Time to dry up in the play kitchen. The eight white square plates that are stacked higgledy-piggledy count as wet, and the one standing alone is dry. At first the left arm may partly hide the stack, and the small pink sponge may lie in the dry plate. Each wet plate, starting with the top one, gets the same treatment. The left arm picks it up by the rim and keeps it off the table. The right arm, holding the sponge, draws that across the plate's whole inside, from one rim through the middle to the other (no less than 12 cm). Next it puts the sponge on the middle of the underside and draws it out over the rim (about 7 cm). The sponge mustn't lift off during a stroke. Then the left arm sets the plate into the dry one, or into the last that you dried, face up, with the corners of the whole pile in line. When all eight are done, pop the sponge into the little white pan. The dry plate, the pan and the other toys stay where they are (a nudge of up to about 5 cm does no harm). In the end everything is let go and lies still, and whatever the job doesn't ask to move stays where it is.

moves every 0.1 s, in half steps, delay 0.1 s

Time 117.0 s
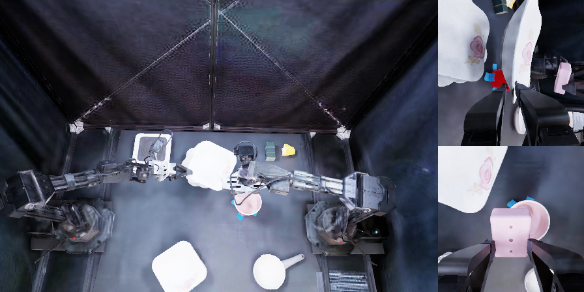C565 R519757330497600509400497496035 L478767350589543515545413480008

R466484537505492494490 L511460508522520501494
R462496525502496497490 L510460510520518500494
R461500513 L510462510517516500494
R467502511503496500490 L509464511513512499494
R478500506 L509470514510508497494
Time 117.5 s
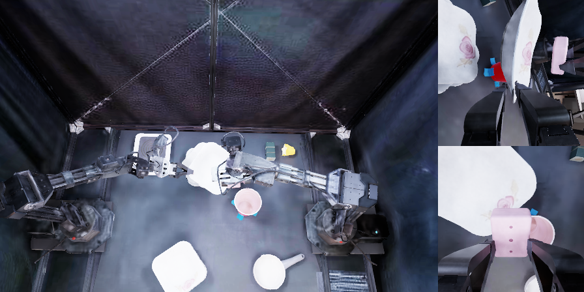C565 R512755336500599512400501491035 L479763349589544505543418463008

R482500501 L508474513507506497494
R480502500 L508474516507504497494
R480504498 L509474514506504499494
R478504496 L509476514506504499494
R478504494 L507476515506504499494
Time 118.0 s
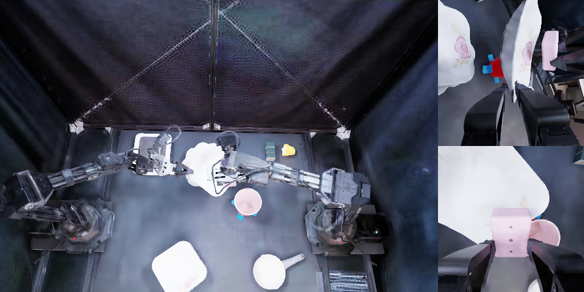C565 R509756337501599512400502491035 L479761348589545500541420456008

R482500494 L508478516
R488498496 L507480517
R492496497 L509482519
R495496496 L509482519502496497494
R495496496 L509480519502496494494
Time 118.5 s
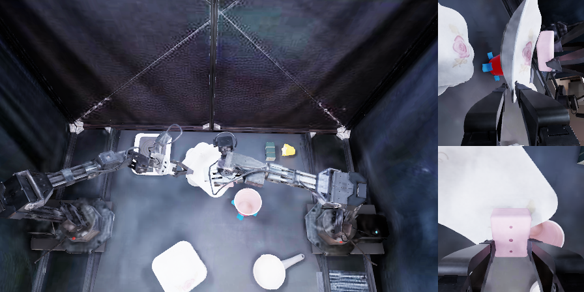C565 R507757337501599512400502490035 L479760348589546498540421454008

R494496498 L506490512
R495498496 L503496510
R497498498 L504500505
hold
hold
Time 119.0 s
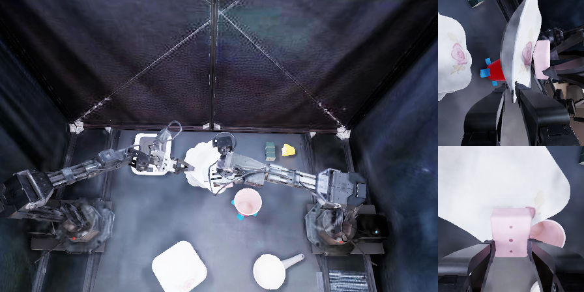C565 R506756337500599512401501490035 L480758350590544500539420454008

hold
hold
R483504483485500494490
R467508464471498489490
R466524451471498492490
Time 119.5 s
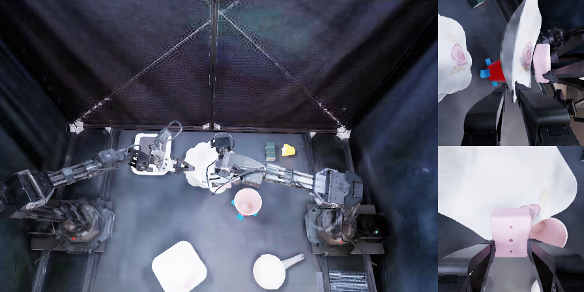C565 R504757335502600508401502490035 L480758350590544500539420454008

R473538448478500496490
R485538467486498505490
R492534484492494511490
R502522511498492513490
R504506528502492514490
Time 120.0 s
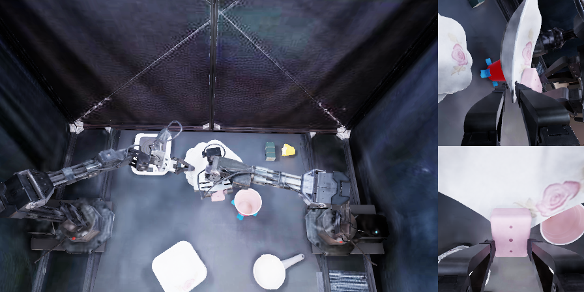C565 R499764328502600496401501487035 L480758350590544500539420454008

R505498548508494513490
R501494563513498512490 L500498497
R499492576521500512490 L502498494
R497492582528502513490 L501498491
R499490586535502513490 L501498491
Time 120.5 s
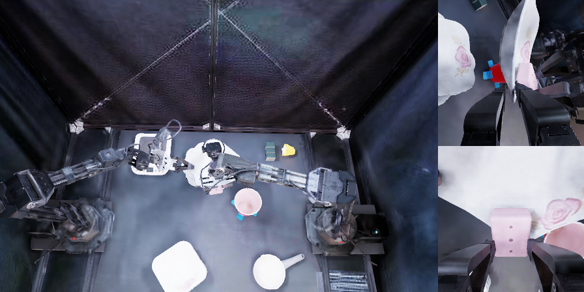C565 R497765335492600504402493482035 L480758351590544502540421454008

R499490586539502514490 L501500491
R502486583542502513490 L501500491
R502484576544502515490 L501498491
R505474568542502513490 L500498493
R505468561541502512490 L501500496
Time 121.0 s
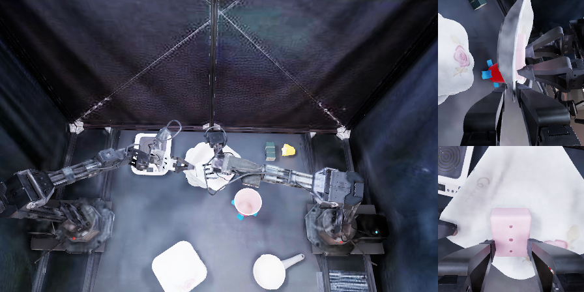C565 R495762350482593532403488480035 L480758351590544501540420455009

R508456560537502510490 L501500496
R510452564535504510490 L501500496
R513446567531504508490 L500502497
R514442569527504507490
R514436572521504505490
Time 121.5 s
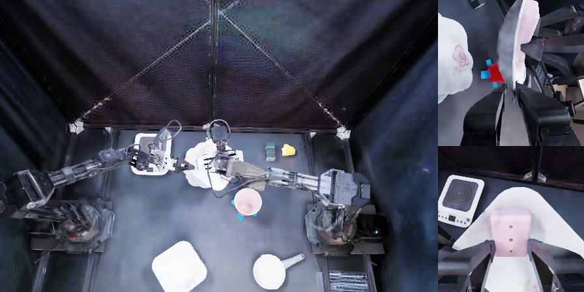C565 R495755359476581553404486477035 L480758351590544501539420455009

R514422577518506506490
R531422587522502514490 L499496492498504499493
R544432586529496518490 L499490484495508494493
R543446571526494519490 L498490489495506494493
R564454569530496520490 L499482477488512489493
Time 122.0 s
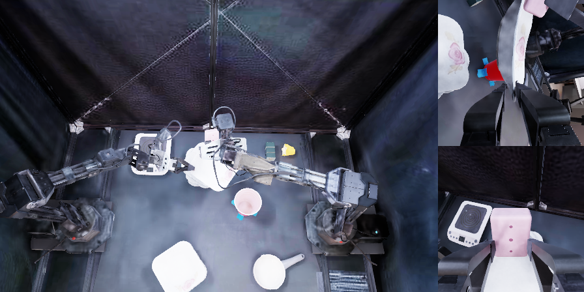C565 R495742369466570562406480471035 L480757350591542498537418457009

R580458563534496522490 L497476466483518483493
R588470532534494522490 L497470470480518480493
R585478492531488522490 L492474484479512482493
R571490477525488516490 L493484500481506486493
R565496465523488512490 L491492509481502489493
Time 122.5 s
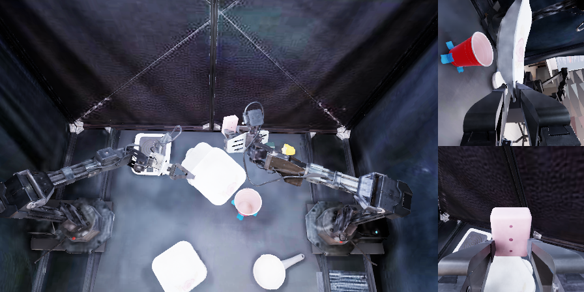C565 R511734376453548574412471463035 L481750338593528478519409462009

R563502454522490511490 L494494508481502489493
R563506444523490512490 L494492508481502489493
R543508457518490506490 L495496514485500494493
R537508453519490504490 L495498514485500494493
R538510444518492506490 L496496512483500493493
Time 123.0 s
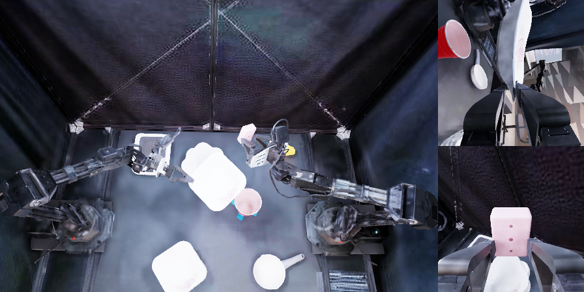C565 R524732366444530577418466453035 L481745333593517468508405471009

R543510430520490510490 L496494509483502490493
R532512449516492505490 L495498514487500493493
R523512448519494504490 L495496511485500494493
R519514437521494508490 L496494509481502491493
R516512420525492510490 L496488505479504488493
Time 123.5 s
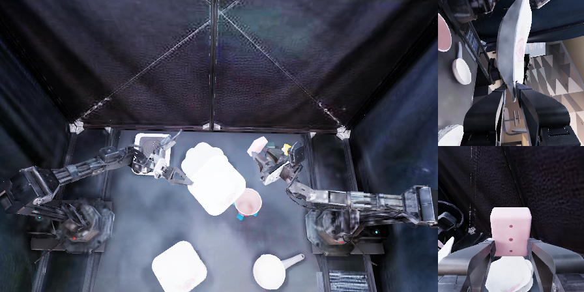C565 R531732354438515577424464445035 L480741330592507460499402480009

R500512418529490511490 L497488500476506485493
R488512422531490512490 L497484498476508485493
R484514434527492510490 L498488499479508488493
R470516436527492510490 L498486496479508488493
R460516436529492511490 L501484496479508485493
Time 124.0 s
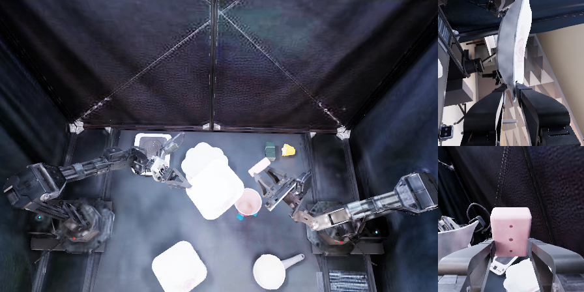C565 R530731337432493573434464434035 L479736325587491452487401495009

R459518441530492510490 L500484497481506486493
R455514440529492511490 L500486497479506488493
R450510439529492511490 L500484497479506488493
R444504437528492513490 L500484497478508486493
R443498439527492514490 L501486496479508488493
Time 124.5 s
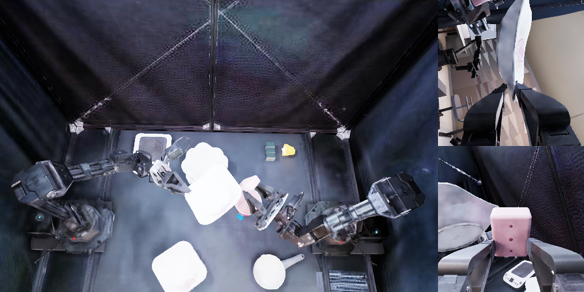C565 R520733323430471565442470424035 L479731319580475445476403510009

R442494440525492516490 L501484498481506486493
R444490442524492515490 L502484501482506487493
R459492455517494510490 L503490507487502491493
R464494464516494509490 L503492510489500492493
R468494469514496508490 L505490514489500492493
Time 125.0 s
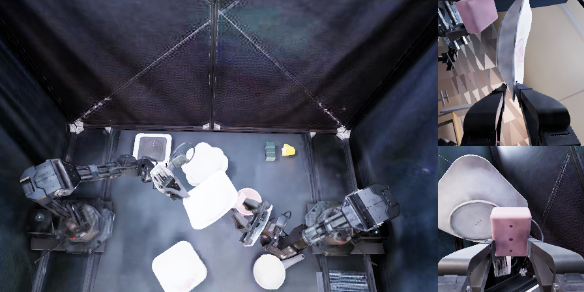C565 R508730312430454555450476417035 L478727314572461442469408523009

R472496474513498507490 L503490512490500493493
R475496480511498505490 L505494514491498496493
R479498485509500504490 L505496516492498497493
R484498488508500503490 L505498516492498497493
R486500492506500502490 L504498518494496498493
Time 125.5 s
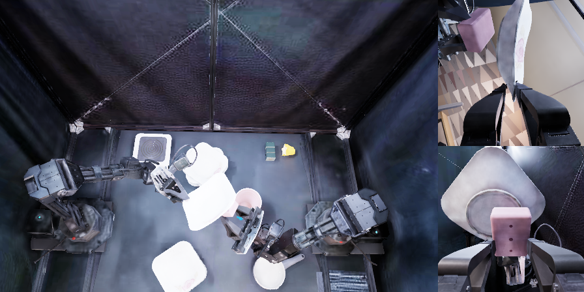C565 R502728306431446549454479414035 L478725312568455442466411530009

R489502495506500502490 L504500518494496498493
R489500495506502502490 L506500519494496498493
R489500495508502503490 L504500518494498498493
R491502499507502500490 L506500519
R498502503 L505502521
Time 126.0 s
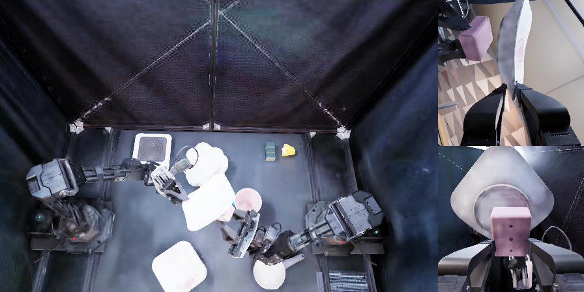C565 R499727302432443546457480412035 L478724311566452442465412533009

R500504507 L506502522497494500493
R500506510502506497490 L506504522497494500493
R500504510 L505502524497494500493
R502504511 L503502520
R501504508 L501502516
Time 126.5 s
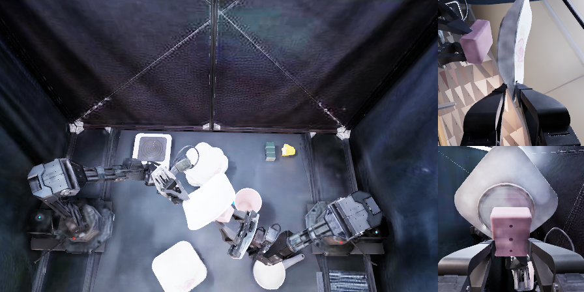C565 R499727302432442546456482412035 L478724312566451443464413533009

R501502506 L502502511
R500504503 L501498506
hold
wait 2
R486486505497492500490
R473470510497486500490
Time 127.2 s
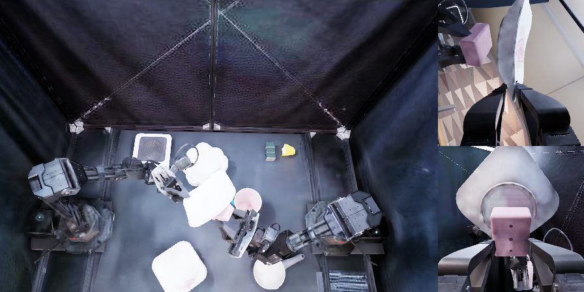C565 R499728303432443546455483412035 L479724313567451444464413533009

R468466514495486496490
R472464512494490495490
R482470504491492489490
R491472499491492486490
R504466498492494487490
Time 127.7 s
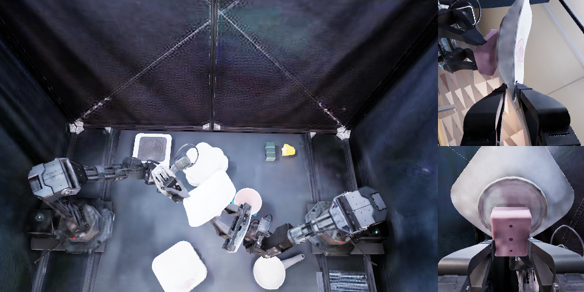C565 R493724306425450543460483410035 L479724313567451444464413533009

R514462495494496491490
R524456488494494488490
R532452484492492487490
R535444483490490480490 L500504497
R536442484489490475490 L500504497
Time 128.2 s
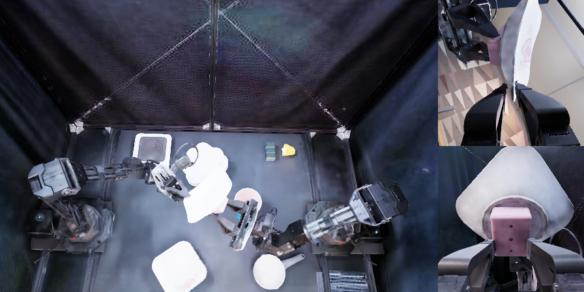C565 R496717306418462543460484410035 L479724314567451445463413533008

R537436490487490473490
R533424492483490475490
R524418500482490477490
R516418505482492477490
R509414511483494483490
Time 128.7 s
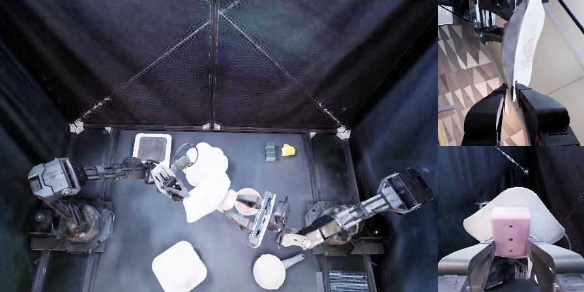C565 R503705305410486541461487409035 L479724314567451444463413533008

R504408518484496488490
R508408520487498498490
R507414517489500502490
R519440504481506496490 L492518484505498511494
R531466495471512489490 L482534470510498520494
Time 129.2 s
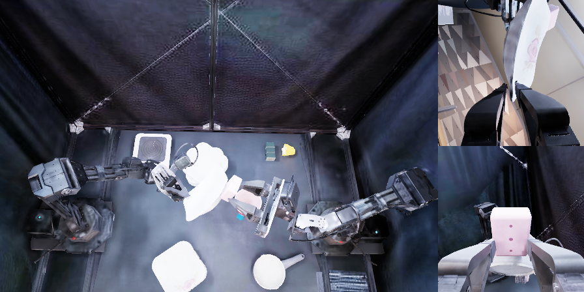C565 R506689308409498541460483410035 L479725314567452444464413533008

R531496488465508487490 L470546453516498526494
R522518484464500489490 L463548446516498526494
R514520488471498492490 L467538454514498522494
R510528493473498493490 L467542454512498524494
R507540493471496492490 L464546454514496525494
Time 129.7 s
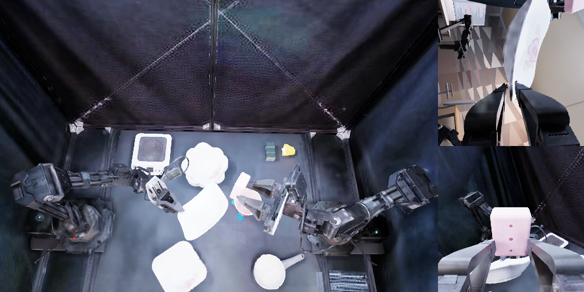C565 R511691308412517544453467418035 L473735305576472441482404523008

R504542495473494493490 L466542455512496524494
R504548501473498493490 L465546453512496524494
R504556501470500490490 L465550450513496527494
R503552500471500492490 L469546455511498525494
R503554500471502492490 L469548455513498527494
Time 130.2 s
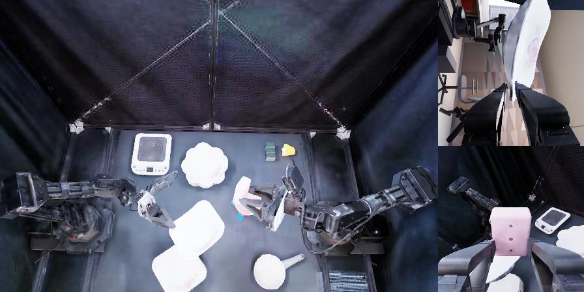C565 R514702309413532538450454426035 L466747295581495442502401511008

R504560501471504489490 L467554454514496528494
R503554502475504490490 L469550458513496527494
R503556502474506488490 L466552455513498527494
R503558502472510487490 L466554455513496529494
R502554501475508490490 L471550459511496525494
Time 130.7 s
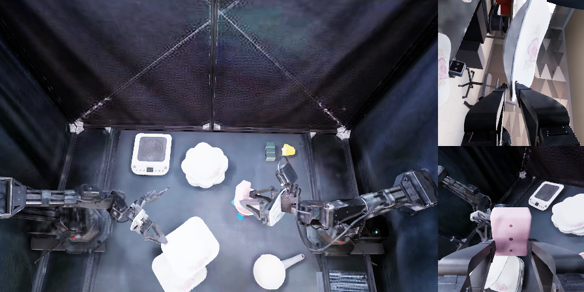C565 R516714310419547534443445439035 L459758286581518445522403500008

R502554501477508488490 L469550458512498524494
R502552501478510486490 L471548464510496524494
R500548503481510486490 L474544468509496521494
R499540502485508489490 L480532476507498517494
R499536502487506491490 L487524483505498514494
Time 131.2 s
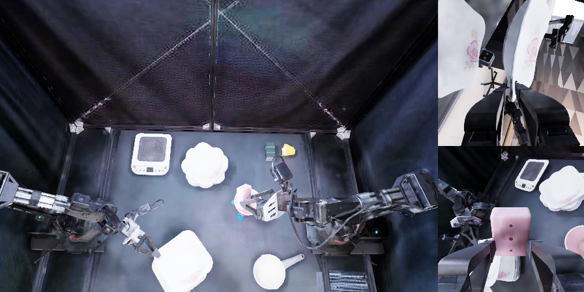C565 R517724311426560530433442453035 L453768277578537449538408492008

R499534502489506492490 L491518489506498509494
R497530500490506493490 L493514490504500508494
R496526499493504493490 L493510490
R497524500493504493490 L493508493502500504494
R497522500492504494490 L494508491502500504494
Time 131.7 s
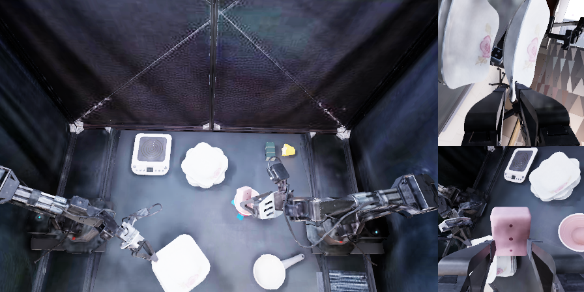C565 R518730311431567529428443461035 L451771275576543451544411490008

R497520500494504495490 L494510491504500505494
R497518500494504495490 L494510491
R496514499 L496506492
R494508501 L498504496
R493504500 L497506498
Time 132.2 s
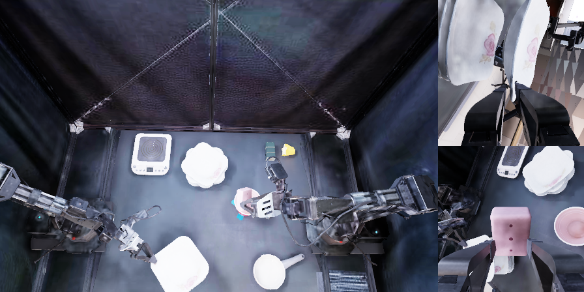C565 R519733311435570527425444465035 L450772274575546452546412489008

R494504498
R494504498 L498504499
R494502498 L498504499
R496500499
R496500499 L498504499
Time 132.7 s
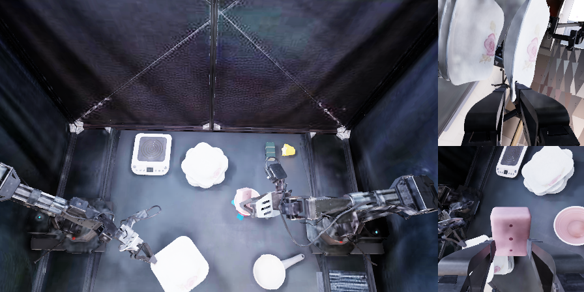C565 R518734312435571527425444466035 L450772274575546452546412489008

hold
hold
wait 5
R505512514496502495490 L500516497502502501494
R512526531491504489490 L502532494
R521542550487506481490 L502546494502502504494
